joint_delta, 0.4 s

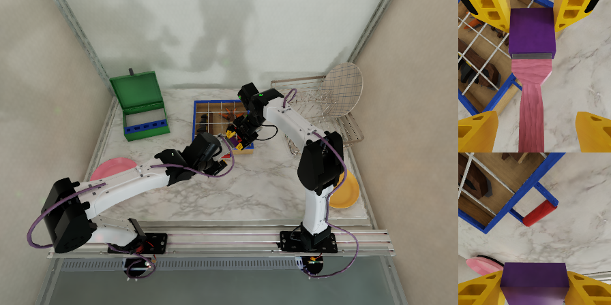R joints 31 115 104 -69 -26 76, 340 -40 158, -6 46 -89, -72 -64 -28, 40. L joints -51 81 59 -25 -14 9, 270 26 175, 59 -37 -71, -73 -63 -28, 57. Camera -116 -2 854, 51 -2 -86, -1 -100 2

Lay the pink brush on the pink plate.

R500500500500500500460 L498500502497497498443
